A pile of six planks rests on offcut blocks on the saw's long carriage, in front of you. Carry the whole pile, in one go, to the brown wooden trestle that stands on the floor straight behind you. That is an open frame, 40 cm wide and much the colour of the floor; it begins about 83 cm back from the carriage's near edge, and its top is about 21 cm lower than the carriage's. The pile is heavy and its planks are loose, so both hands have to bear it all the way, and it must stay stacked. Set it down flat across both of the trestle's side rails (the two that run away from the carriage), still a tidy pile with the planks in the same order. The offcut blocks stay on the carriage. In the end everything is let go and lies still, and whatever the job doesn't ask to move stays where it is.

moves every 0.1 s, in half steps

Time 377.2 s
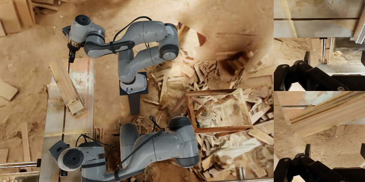C569 R392748399451587495506497400088e544704396 L403750245455589497505499400088e551703265

R489510511498490504468 L495508506502508502468
R478518520495478508468 L491518511504516504468
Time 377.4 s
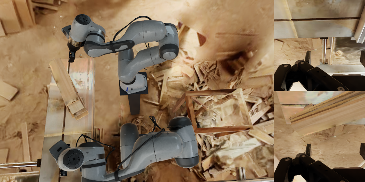C569 R391749401450586492511497401081e543704398 L402751245454589499502499400080e551703264

R463530530493468511471 L484528520507522509471
R456530532493464511480 L483532524507524509480
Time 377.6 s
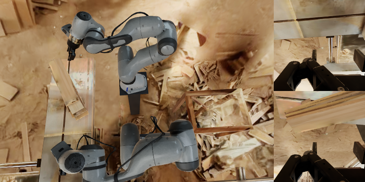C569 R388752404448584484523495403062e541702403 L401754248452588505493501400062e551704260

R454530539493464509489 L483534528507526509490
R451528541493464509500 L483532528507526507500
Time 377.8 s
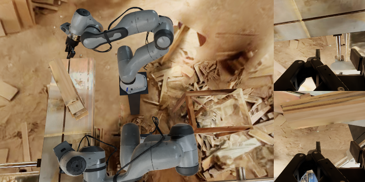C569 R383755408448582475536494407056e536699410 L399758251450586511484503401056e551704256

R447526543493462509500 L481534530507526507500
R447528541493462509500 L481534532507526507500
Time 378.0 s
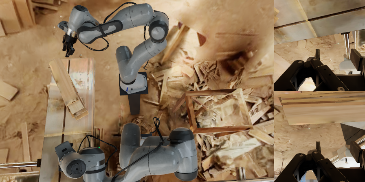C569 R378758412449579466549494413056e530696418 L397761254450585518474505404056e549703251

R467514525495478506500 L488520519506516505500
R465514525498478504500 L488520521506514503500
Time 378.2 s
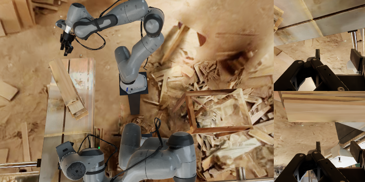C569 R375760415451578461556494417056e524695425 L396763256450584523468507405056e548702247

R463520530499470506500 L487526527506520503500
R465520530496478504500 L487524525506516503500
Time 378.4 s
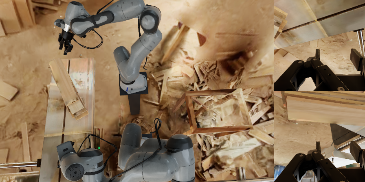C569 R371762418454577456564494423056e519695429 L395766259451583528462508408056e546701244

R459516526496478504500 L485524527506516503500
R463520530497470506500 L489526529504520502500
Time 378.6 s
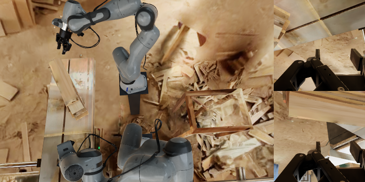C569 R368764420456576451570495429056e513694434 L394769262453582531456509411056e543700241

R464520532496476504500 L489526527506516501500
R457516528498476502500 L487524529506516503500
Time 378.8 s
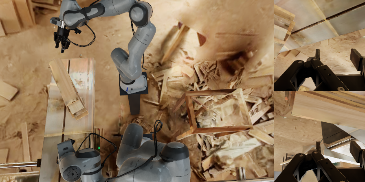C569 R364766424460574446577495436056e506695439 L393771265454581536451511414056e539698236

R459522530500470504500 L491528533506522503500
R466524533498476502500 L491524529506516501500
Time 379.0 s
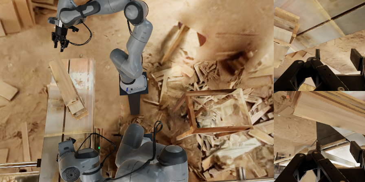C569 R360769427465574442583496444056e500695442 L393774268457580541444512418056e536698233

R461520528496476504500 L489526533506516503500
R461524528499470506500 L492530539506520503500
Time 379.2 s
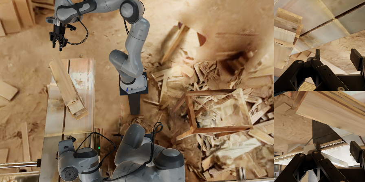C569 R357771429468573439588498452056e493697446 L392777272459580545439513422056e532697230

R465522527498478502500 L494528534506516501500
R459524524498476502500 L492528537506516501500
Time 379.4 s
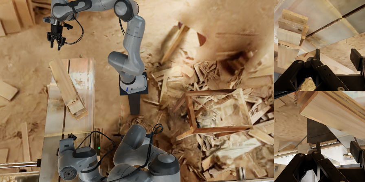C569 R353773432473572436591498460056e485701451 L392780276462578549435514426056e527696225

R463528530502468504500 L498532542504522500500
R467524525498476502500 L496528534506516501500
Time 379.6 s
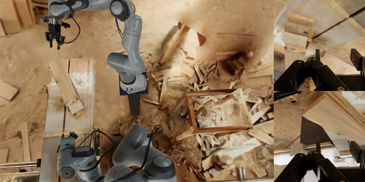C569 R349776434479571433595499470056e480704454 L392784280466578553429516431056e523695223

R463526522498478502500 L494526538504514502500
R471528527502472504500 L503530545506520501500
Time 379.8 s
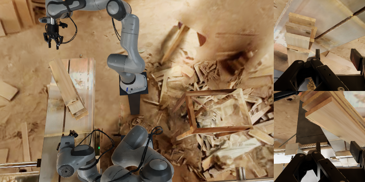C569 R347779436484571432598501478056e473709457 L392786284468577556425516436056e518694220

R469524523500476502500 L504532541506516499500
R460532516498476502500 L498530540504514502500
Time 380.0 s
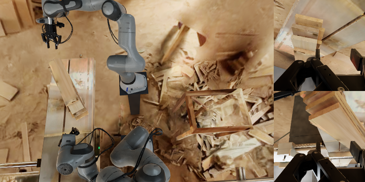C569 R343782438489571430599502487056e466715460 L392789289472576559421517441056e512694217

R470534519502470504500 L507532545504518502500
R474526519500476502500 L510530541506514501500
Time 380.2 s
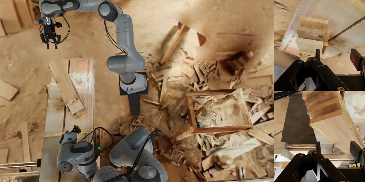C569 R340786440496571429600503497056e460719461 L394793294476575562417518446056e508694215

R467534513500476502500 L508530541504512500500
R472538513502470504500 L516532544504516502500
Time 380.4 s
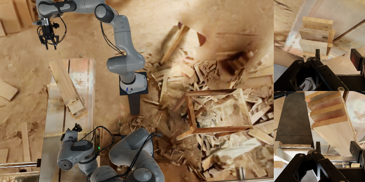C569 R338789441501571429600505506056e453724461 L395795298479574564415518451056e503695213

R477532512500478502500 L514530542504514500500
R472540503500478502500 L512528537504510502500
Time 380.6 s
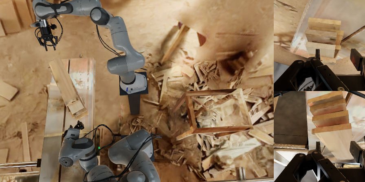C569 R335793441506570429599506515056e445730460 L397798302482573566412518456056e497695211

R483538504502476504500 L516526536502512502500
R481538504500476502500 L518530538504512502500
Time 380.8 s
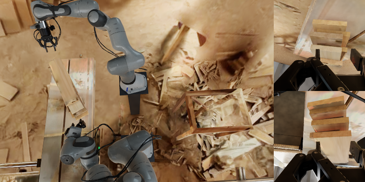C569 R334797441512571430597507524056e440734458 L399801306485572568410518460056e493696210

R484524502500488502500 L506516523502506502500
R492518501500490502500 L507512513502504502500
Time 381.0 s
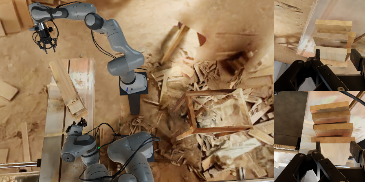C569 R332800441514571431596508528056e436737456 L400803309485571568409518462056e489696209

R500516500500488502500 L511510513
R495524493500488502500 L514514520502504500500
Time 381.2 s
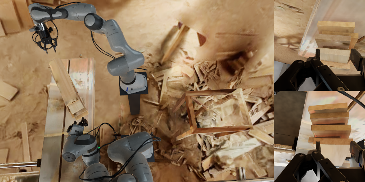C569 R332802440517571431594508532056e434738456 L402804310486571569409518463056e488697209

R488524495500490502500 L508510519
R496516500500492502500 L505508513502504500500
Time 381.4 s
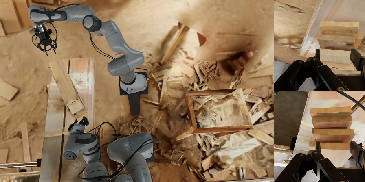C569 R331805440519571432593509535056e432741454 L403805312487571569408518465056e486697209

R498510502500494500500 L505506509
R496514500500494500500 L505506509502504502500
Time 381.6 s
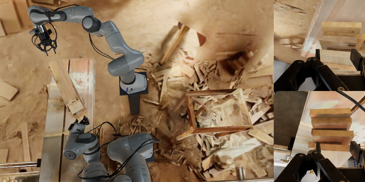C569 R331806440520570432592509537056e431742454 L403806313488571570408518466056e485697209

R494514497500492502500 L505506511
R494512499502494502500 L505506511
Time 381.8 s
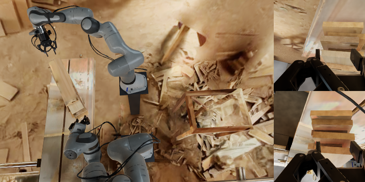C569 R331807439521571432591510539056e429743453 L404806314488571570407517467056e484698208

R498506500 L503504506
hold
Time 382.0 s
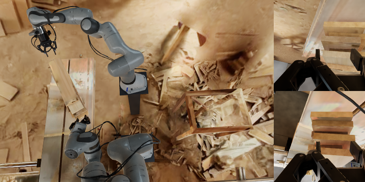C569 R331808439522571433591510540056e428743452 L404807314488571570407517467056e483698208

hold
hold
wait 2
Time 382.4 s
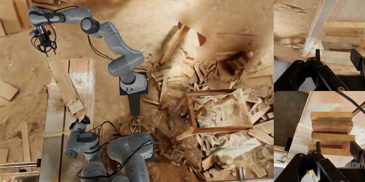C569 R331808439522571433591510540056e429743452 L404807314488570570407517467056e483698208

hold
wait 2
R488512499 L494510503
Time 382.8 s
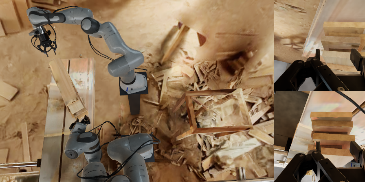C569 R331808439522571433591510540056e428743452 L404807314488570570407517467056e482698208

R476522498498500502500 L489522505500498500500
R474542495 L487540507
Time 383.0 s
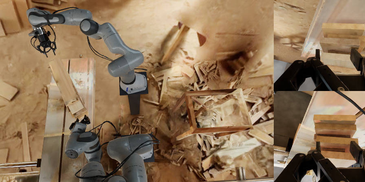C569 R328811439521571433591511540056e426746451 L403810315487570570408517466056e478699208

R484552498498500502500 L490552503498496502500
R494552501 L494558499
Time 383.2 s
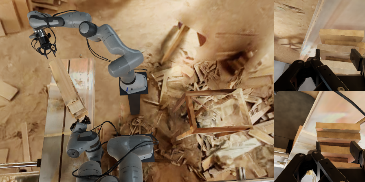C569 R327816438521571432591512540056e424749449 L402815315486571569408517465056e472701208

R498550504 L496556502498498504500
R498560500 L494562503500496504500
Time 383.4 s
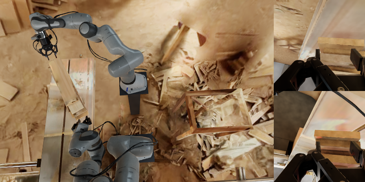C569 R327822439520571432591512540056e424752450 L402821315485571569408515464056e465704207

R498568498 L492570503497494506500
R498548500 L496548504
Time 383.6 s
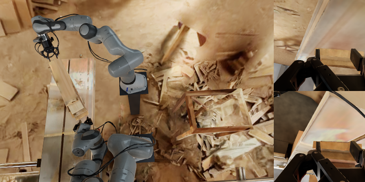C569 R327829438520570432591512540056e424755449 L402828316482571568409514462056e457709206

R500538498 L491538505498496504500
R502538498502498498500 L488542501497494506500
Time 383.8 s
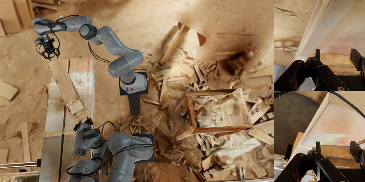C569 R327831438521571432591512540056e424757449 L401832315480572567409512460056e452713207

R508546485503494494500 L489546513497494506500
R510542477505492492500 L485536527499496506500
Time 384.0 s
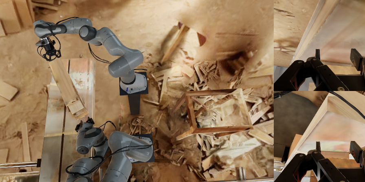C569 R328837436524571434590510542056e422759448 L401837317478572566410510458056e446719207

R514520477505490490500 L477516524
R518508480505490490500e486488484 L480510522498498504500
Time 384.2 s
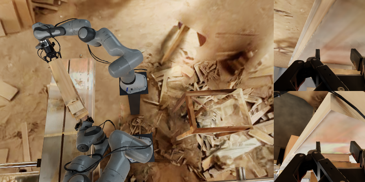C569 R330839434529571436589506546056e421759446 L399838320476572565410509458056e441722209

R516504486503494492500e493484493 L484502518
R508502485 L488500515
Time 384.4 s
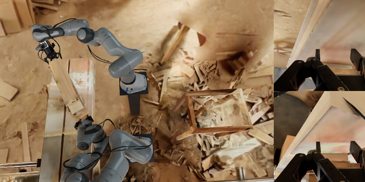C569 R331839432531571437588503548056e420758446 L398839322476572565410508457056e438723211

R507496487 L489496513
R509494487 L487492511
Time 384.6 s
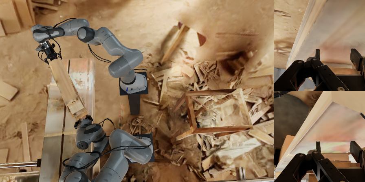C569 R332839431531571437588503548056e421756447 L397839322475572565410508457056e438723212

R507486489 L491486513
R505482488 L488478515
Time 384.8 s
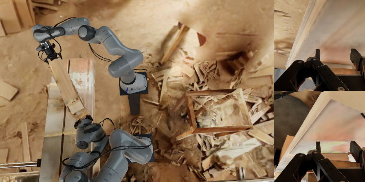C569 R332839431530572438588504547056e423755448 L397839322476573564410508457056e437722212

R508474485 L488470515
R506466483 L488462517
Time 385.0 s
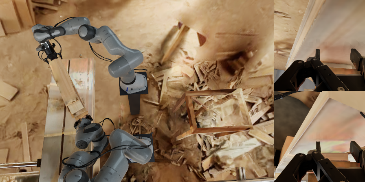C569 R332838432530573438588504547056e423754449 L397838322476573563410508457056e438720213

R506468483 L488466519
R506478483 L488476517
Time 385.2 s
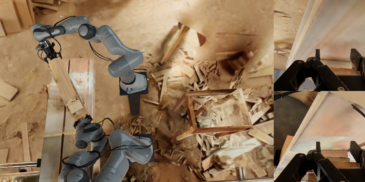C569 R332836432530573439588504547056e424753449 L397836322476573563410508457056e439718214

R506486483 L488482517
R506484483 L488482517
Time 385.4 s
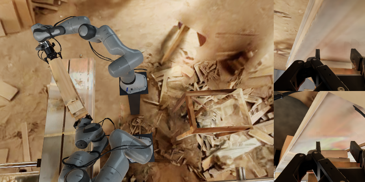C569 R333837431530573439588504547056e424753449 L397836322476574563410508457056e439718214

R504482482 L488480519
R504482482 L488480519
R504482482 L488480519
R504482482 L488480519
R504482482 L488480519
R504482482 L488480519
R504482482 L488480519
R504482482 L488480519
R504482482 L488480519
R508454481 L484452514
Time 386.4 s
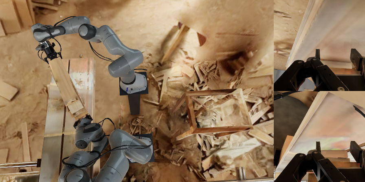C569 R333836432530573439588504547056e424752449 L397836322476573563410508457056e440717214

R510424481 L483422512
R527390475496506496500 L474388495504508502500
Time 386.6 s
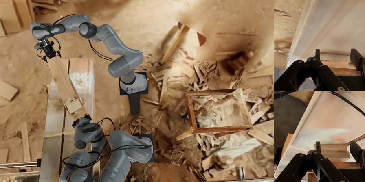C569 R333829432529573439588504546056e426748451 L396829322476573564410508457056e446711214

R543380470496512496500 L468380481504512502500
R558390460494518495500 L458386461504518504500
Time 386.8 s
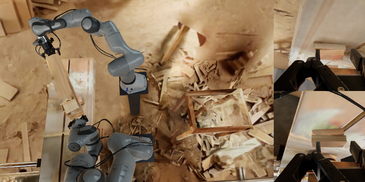C569 R337818431526574438591503541056e433740455 L393819317479573565408507462056e459702213

R563400454494520495500 L456394457504520504500
R566406447494522495500e605432539 L451398451502522504500
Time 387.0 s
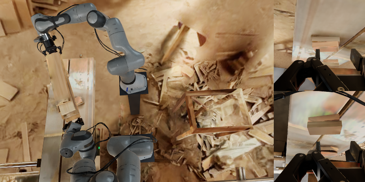C569 R342810428522573436594502534056e443732459 L389810311482573567405506468056e472698211

R567404439494522497500e610434530 L447398446500522504500
R568400431494522497500 L451398445500522504500
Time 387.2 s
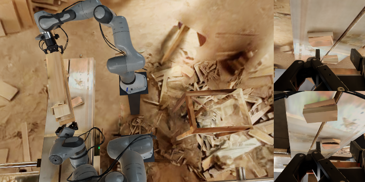C569 R348801424516573434597502526056e454725462 L384801303487573567403504476056e480696211

R564402426496520498500 L459400447502520504500
R551394419496514498500 L465392446504516504500
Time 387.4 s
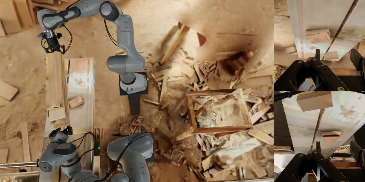C569 R354792419512574433598502519056e464718461 L380793295490573568402503482056e486697209

R543388416494512497500 L473388449502514502500
R535386417494508497500 L484384456502510500500
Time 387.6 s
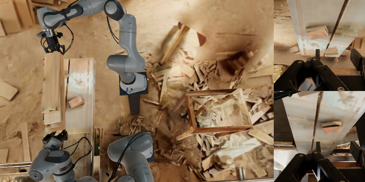C569 R358782413509573433599501515056e470712459 L378783288492573568401502486056e491698208

R532384421494508497500e550470487 L488382461502508500500
R530380425494506497500e543476488 L499380468
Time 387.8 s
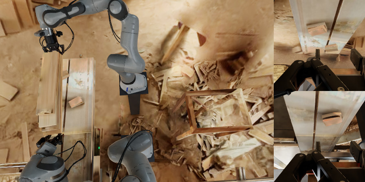C569 R361772407508574433599500512056e475708457 L377772282493573568401501489056e495698207

R530378425492504497500 L507378471502504502500
R529374433494502499500 L514376477
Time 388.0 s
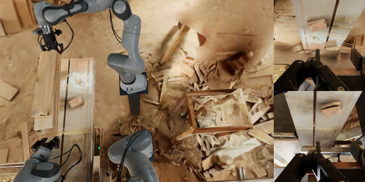C569 R364761402507573432599501511056e479706456 L378761277493573568401500489056e499699207

R531372435 L518376480
R534372439494500499500 L526376485
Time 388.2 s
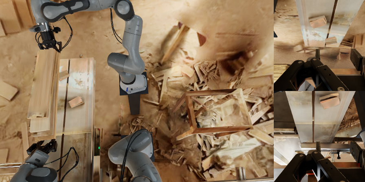C569 R367750398506574433600501510056e482704454 L380750272493573568401500490056e503700207

R536372443492500497500 L527374489
R539370450492500497500 L533374495
